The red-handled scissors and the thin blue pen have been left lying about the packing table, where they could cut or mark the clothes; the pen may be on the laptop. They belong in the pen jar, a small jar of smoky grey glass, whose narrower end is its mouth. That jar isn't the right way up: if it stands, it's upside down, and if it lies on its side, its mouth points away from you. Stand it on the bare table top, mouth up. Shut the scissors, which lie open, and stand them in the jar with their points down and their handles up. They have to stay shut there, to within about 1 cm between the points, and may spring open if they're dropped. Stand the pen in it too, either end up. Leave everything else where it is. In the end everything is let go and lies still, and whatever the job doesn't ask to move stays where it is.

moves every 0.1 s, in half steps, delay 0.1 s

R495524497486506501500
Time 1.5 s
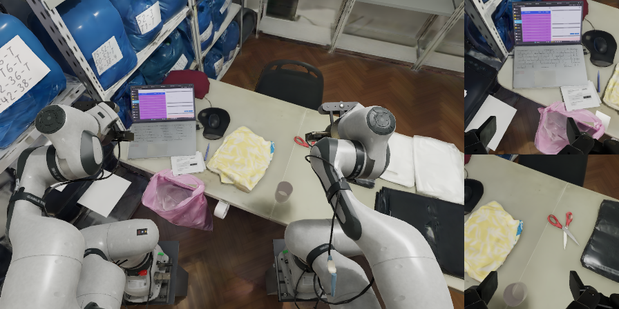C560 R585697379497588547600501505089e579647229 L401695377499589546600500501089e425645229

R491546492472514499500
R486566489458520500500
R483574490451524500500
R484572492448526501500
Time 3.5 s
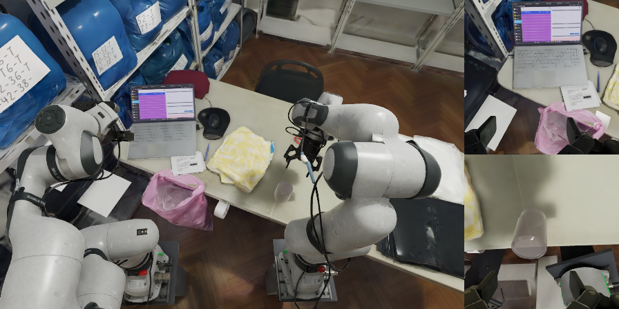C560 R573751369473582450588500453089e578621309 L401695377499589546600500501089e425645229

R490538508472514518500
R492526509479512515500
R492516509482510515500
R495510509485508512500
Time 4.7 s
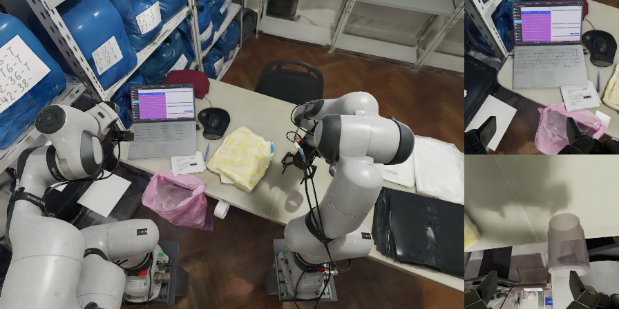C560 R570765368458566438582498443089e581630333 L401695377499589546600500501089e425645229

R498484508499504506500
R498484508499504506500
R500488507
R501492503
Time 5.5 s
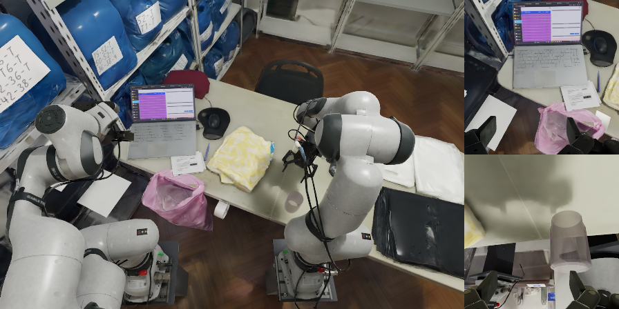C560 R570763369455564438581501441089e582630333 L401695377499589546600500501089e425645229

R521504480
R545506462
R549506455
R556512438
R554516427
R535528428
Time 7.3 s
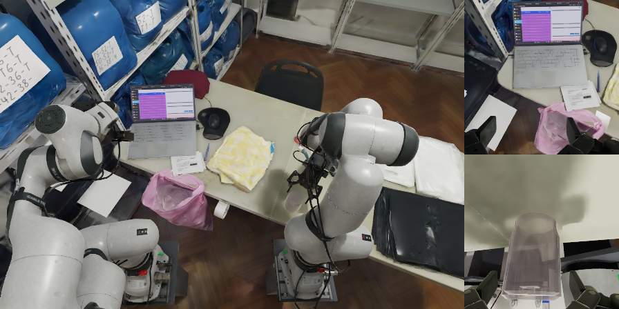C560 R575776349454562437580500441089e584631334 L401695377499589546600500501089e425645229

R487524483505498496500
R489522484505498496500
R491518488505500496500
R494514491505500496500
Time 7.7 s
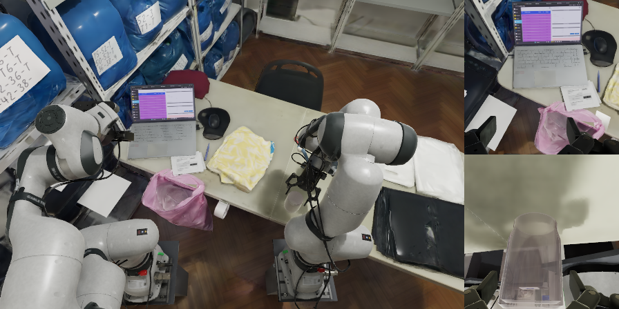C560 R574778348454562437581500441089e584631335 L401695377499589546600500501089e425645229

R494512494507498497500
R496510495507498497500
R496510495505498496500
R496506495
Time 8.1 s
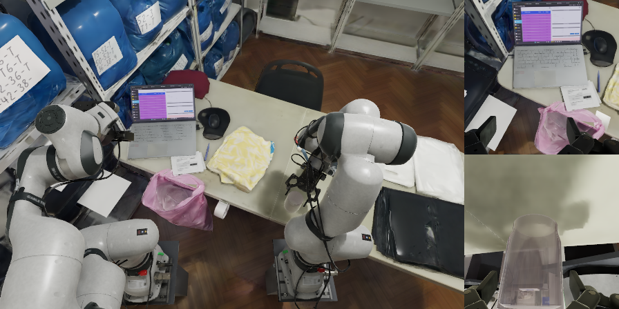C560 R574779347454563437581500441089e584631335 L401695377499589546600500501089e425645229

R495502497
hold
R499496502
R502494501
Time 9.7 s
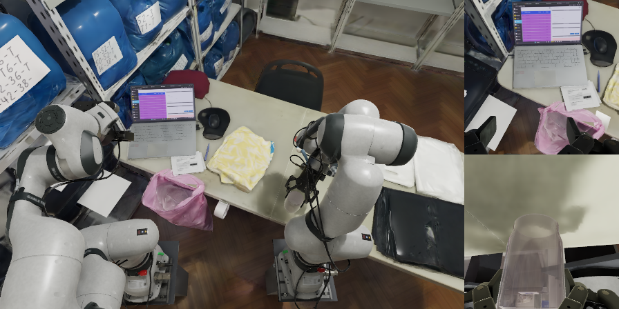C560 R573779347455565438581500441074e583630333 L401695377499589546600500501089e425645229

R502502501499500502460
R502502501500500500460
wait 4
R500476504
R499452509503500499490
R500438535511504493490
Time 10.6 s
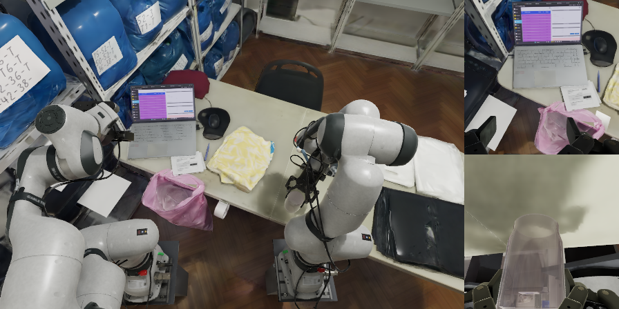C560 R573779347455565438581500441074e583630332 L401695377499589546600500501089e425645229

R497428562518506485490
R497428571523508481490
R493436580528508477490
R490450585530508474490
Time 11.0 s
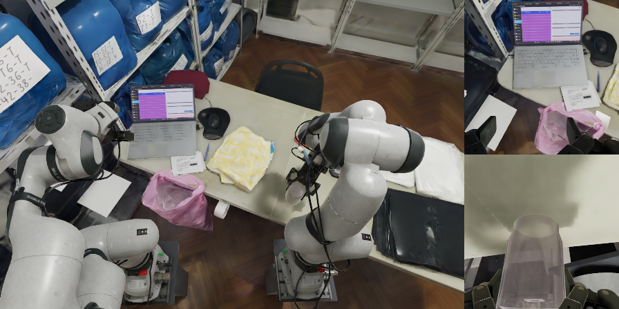C560 R574771357457573447578501438074e582626325 L401695377499589546600500501089e425645229

R489466575527506474490
R487476574527506474490
R487482579528508473490
R492486568525508475490
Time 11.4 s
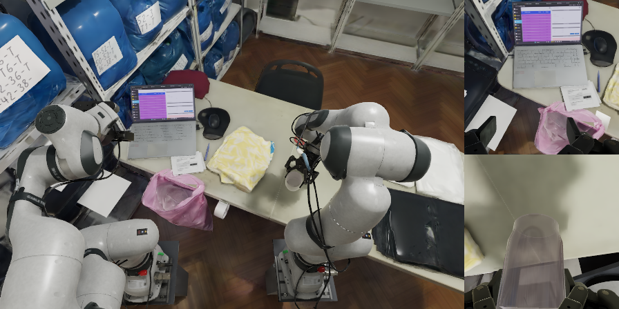C560 R573768371464584460575501434074e580623318 L401695377499589546600500501089e425645229

R491486572526508473490
R493486577528508473490
R493486569526506473490
R493488573527506472490
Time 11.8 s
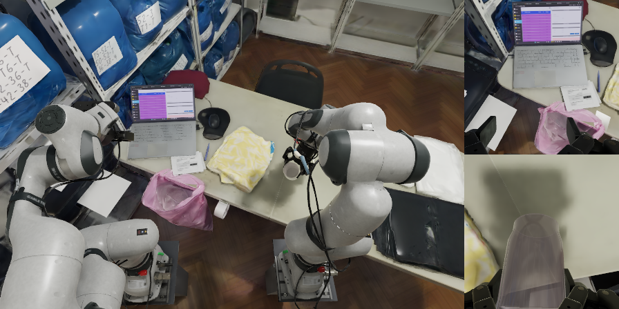C560 R572768383473592473572501430074e578622316 L401695377499589546600500501089e425645229

R491488579528506470490
R494490571524506472490
R491490576524506472490
R493492585527508472490
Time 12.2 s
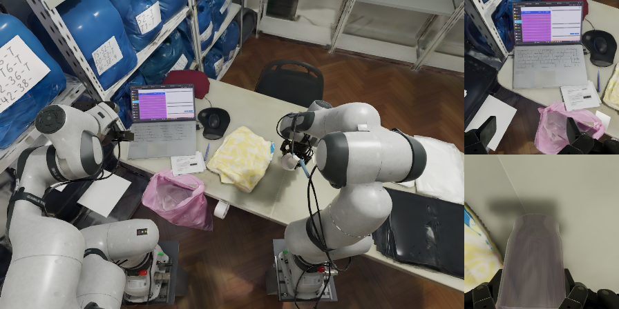C560 R572768393483597484569500428074e576622316 L401695377499589546600500501089e425645229

R493494580523506474490
R490500585524506472490
R489506594525506471490
R488508589521506473490
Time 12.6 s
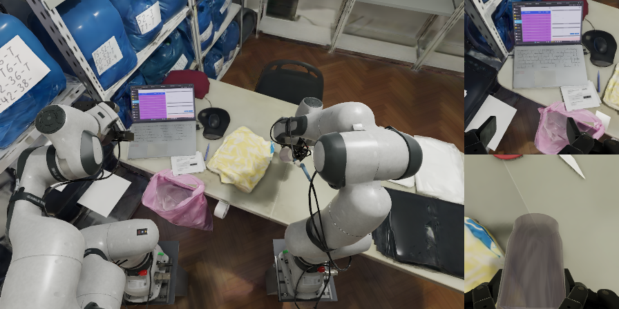C560 R572767405498600498565500424074e575623318 L401695377499589546600500501089e425645229

R485510594521506473490
R488512600525508471490
R491512595523506474490
R489514599522506471490
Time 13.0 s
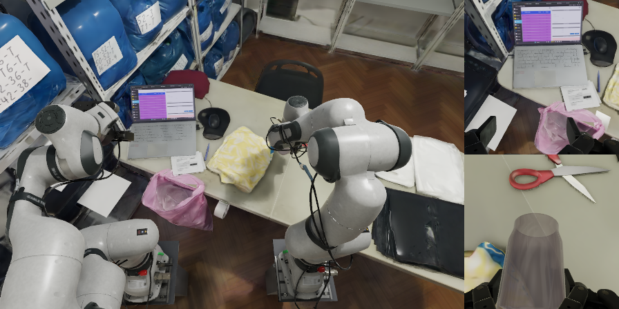C560 R571768417512599509562500421074e572625324 L401695377499589546600500501089e425645229

R489516603523506470490
R489514599521506473490
R487518602522506471490
R486522607523506470490
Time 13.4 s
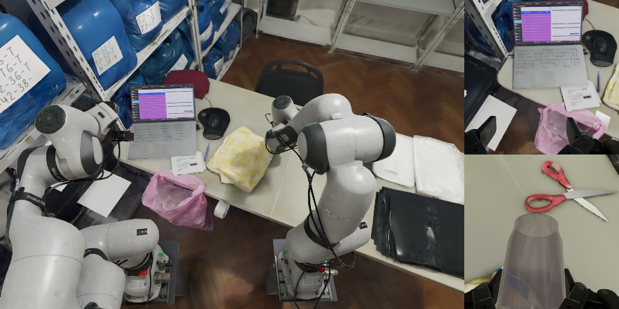C560 R571770427524596516558499418074e569629331 L401695377499589546600500501089e425645229

R488520600522504471490
R487526602522504469490
R489530606521506466490
R491528600519504465490
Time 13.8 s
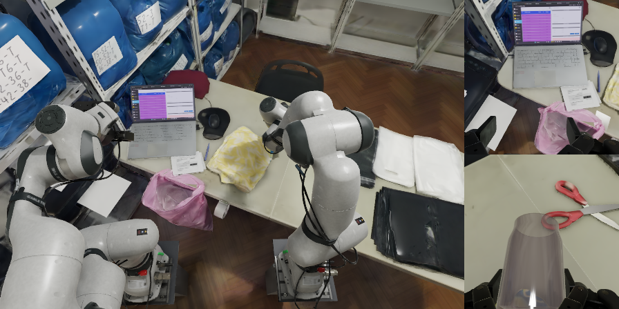C560 R570774441539589525554501416074e560636340 L401695377499589546600500501089e425645229

R490536590517504468490
R490540578514502473490
R493538566512500477490
R494532555510498480490
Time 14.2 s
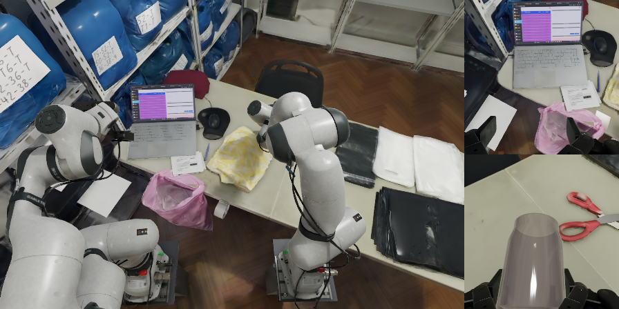C560 R569780450549582529550500414074e552645347 L401695377499589546600500501089e425645229

R494524548508498484490
R494514541507498485490
R493510531505496489490
R493508524505496491490
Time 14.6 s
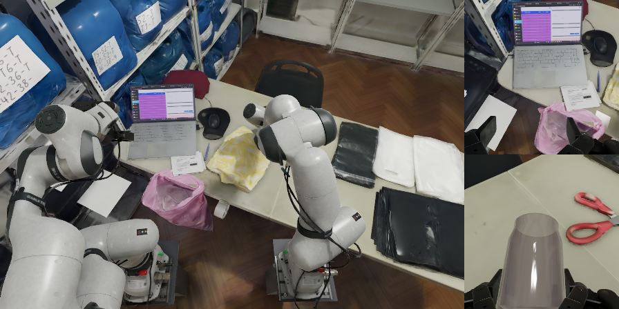C560 R570785454553579530549500413074e549651351 L401695377499589546600500501089e425645229

R491506518505494491490
R492508514502494492490
R489510514502494492490
R487510513503494495490
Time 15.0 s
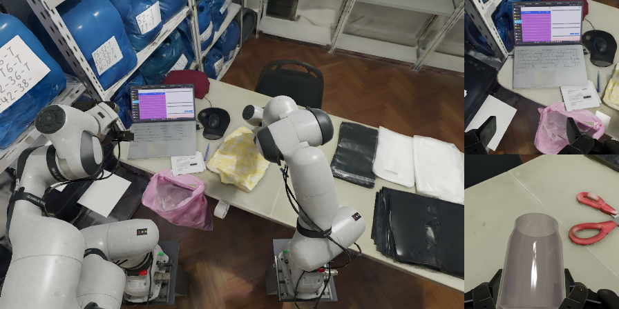C560 R570787455554578530549500413074e548653352 L401695377499589546600500501089e425645229

R489506514503494495490
R489500514503494495490
R489496514503494495490
R486494515503494495490
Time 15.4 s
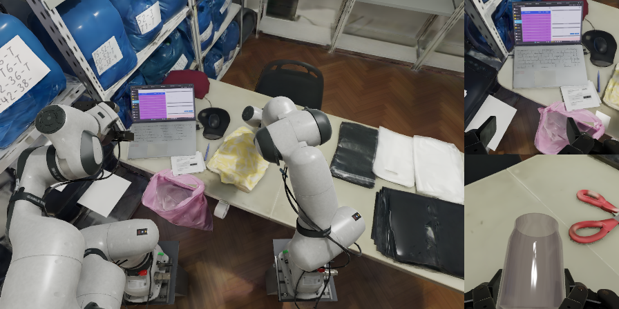C560 R570788455555578530548500412074e547654352 L401695377499589546600500501089e425645229

R487494513503492495490
R488496512502494497490
R491498506
R498500503
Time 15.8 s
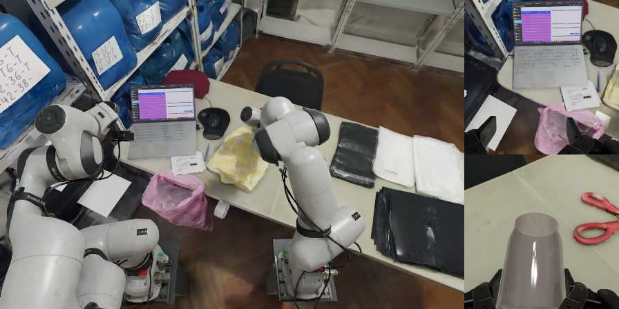C560 R568787456555577533551500414074e546654352 L401695377499589546600500501089e425645229

hold
hold
hold
hold
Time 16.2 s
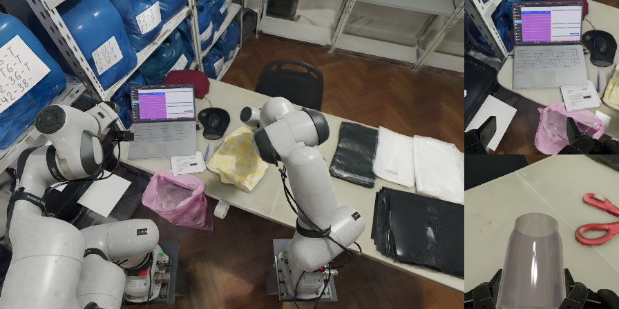C560 R569787456555576533551500414074e546655352 L401695377499589546600500501089e425645229

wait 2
R498504499
R498508499
R498512499
R498514499
R497512501
R496508502
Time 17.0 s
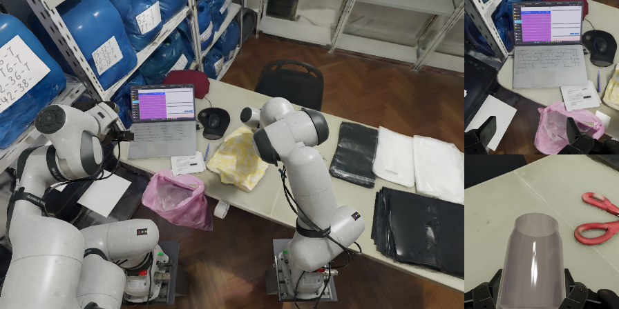C560 R569789456556576532551499414074e546655353 L401695377499589546600500501089e425645229

R496506502500500500515
R496504502502500501515
R496504502500500500515
R496504500499500502510
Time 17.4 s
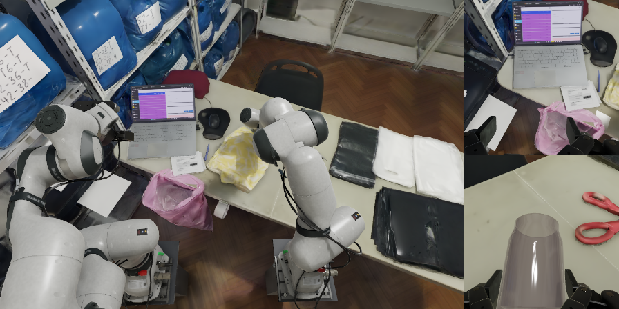C560 R569788457556576533551500414088e545656353 L401695377499589546600500501089e425645229

R497506498
R498506496
R498506496
R498506496
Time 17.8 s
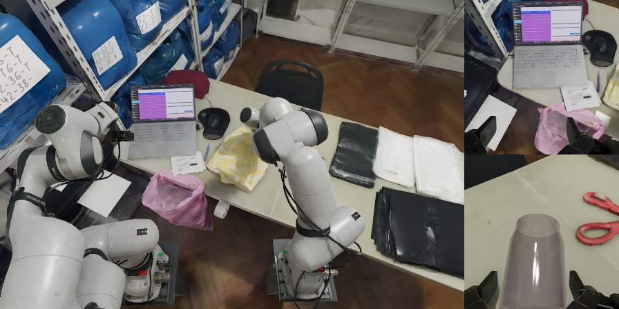C560 R569789457556576533551500414089e545656353 L401695377499589546600500501089e425645229

R497504498
hold
hold
R503500499492500514500
R504498500483500527500
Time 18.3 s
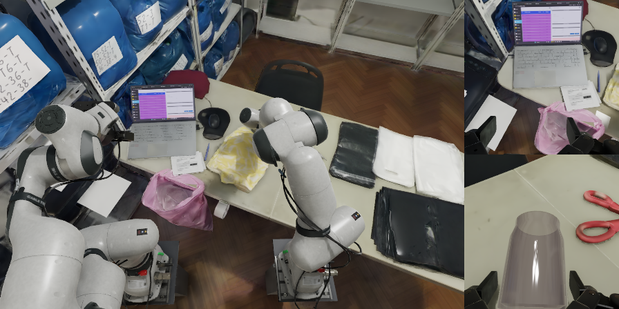C560 R568790456555577532551500414089e548656354 L401695377499589546600500501089e425645229

R508492502477500538500
R514482504475500545500
R512474503475498545500
R507474500475496545500
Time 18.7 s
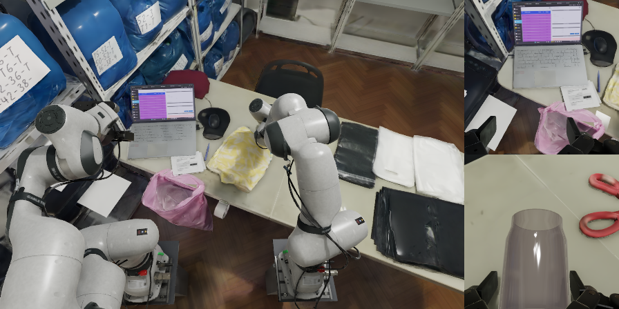C560 R569791457541588523549500413089e556655356 L401695377499589546600500501089e425645229

R501478494475496545500
R499482490473496544500
R498486487469498542500
R498490487469496542500
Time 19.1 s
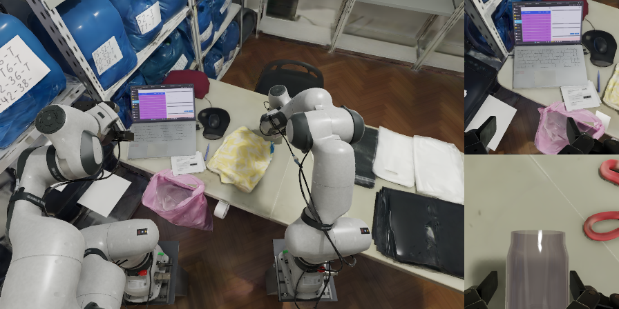C560 R571788459515598511549502413089e574653358 L401695377499589546600500501089e425645229

R495496490468496544500
R494506494470496545500
R495514497469496547500
R494518499469496547500
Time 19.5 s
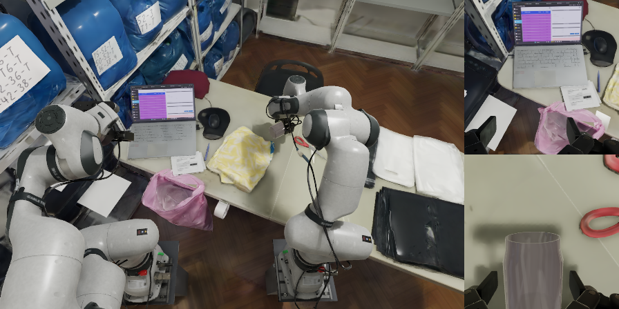C560 R573786458493600497548501412089e585656359 L401695377499589546600500501089e425645229

R493520500469498547500
R491518504471498548500
R490518505471498548500
R489516507473496549500
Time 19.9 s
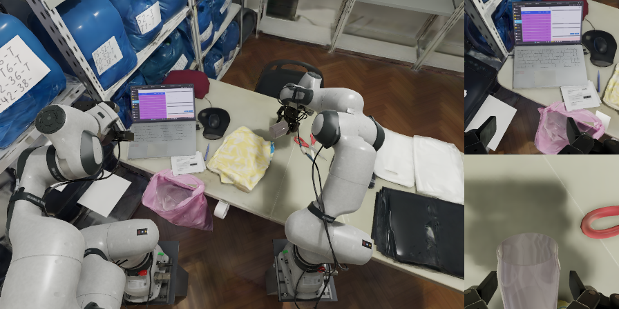C560 R574787457470594484548500412089e594665363 L401695377499589546600500501089e425645229

R487516506478496536500
R487514506486496522500
R482512503491496511500
R478504498494496506500
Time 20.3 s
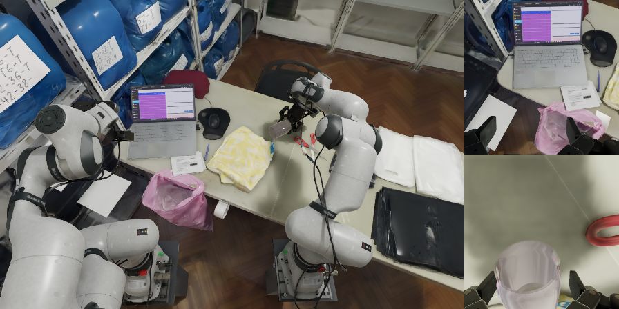C560 R575789459457588478548501412089e599675366 L401695377499589546600500501089e425645229

R480500495493496503500
R485498491495496501500
R489502491
R495504492
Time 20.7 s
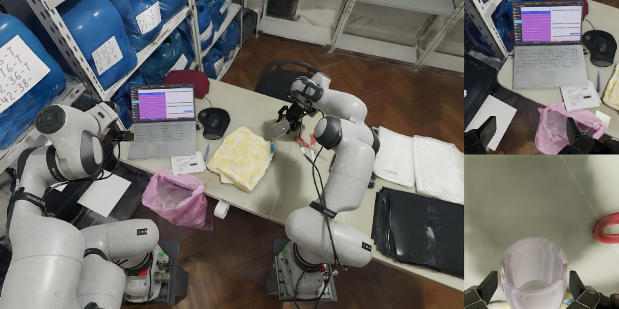C560 R572789459456586476549501413089e599677366 L401695377499589546600500501089e425645229

R500506496
R505506496
R505504499
R505500499
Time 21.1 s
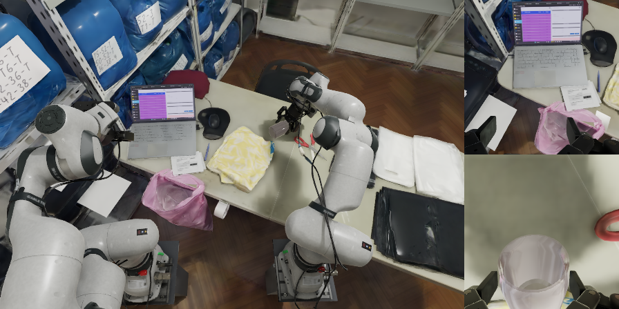C560 R572789458456586475549500413089e598678367 L401695377499589546600500501089e425645229

hold
hold
hold
hold
R498498499500500500460
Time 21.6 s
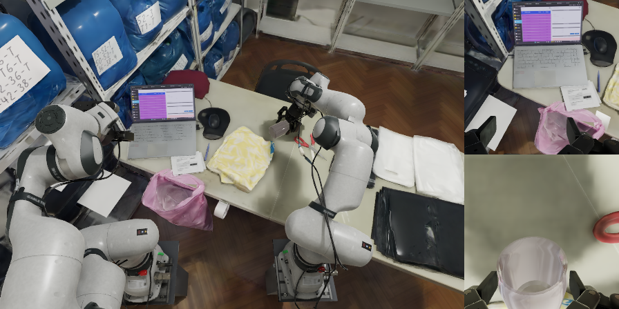C560 R572789458456586475549500413089e598678367 L401695377499589546600500501089e425645229

R498498499500500500460
R501498498500500500460
R501498498500500500460
R501500498500500500460
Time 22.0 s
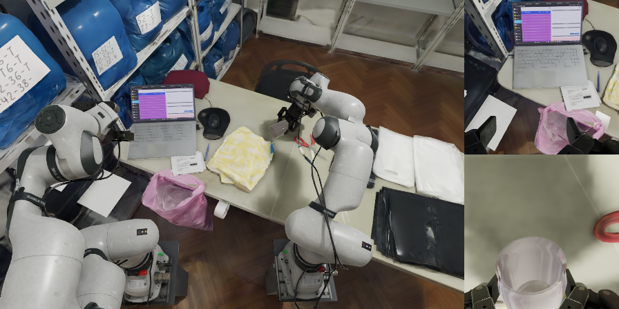C560 R572789458456586475549500413075e598678367 L401695377499589546600500501089e425645229

R501500498500500500460
R501500498500500500460
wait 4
R500474500502500497490
R500448500504502493490
R498432503511502478490
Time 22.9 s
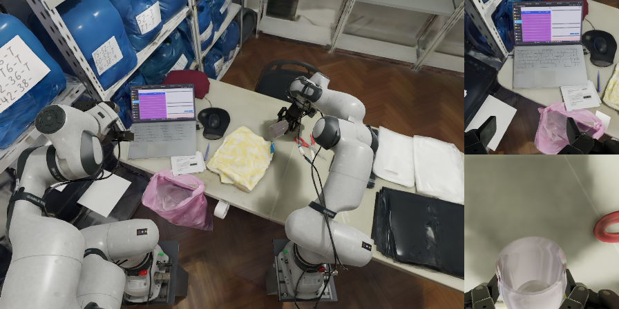C560 R572788459456587476549500413075e597675366 L401695377499589546600500501089e425645229

R495424504516506465490
R492432502521508454490
R490442496523508446490
R494456491524508445490
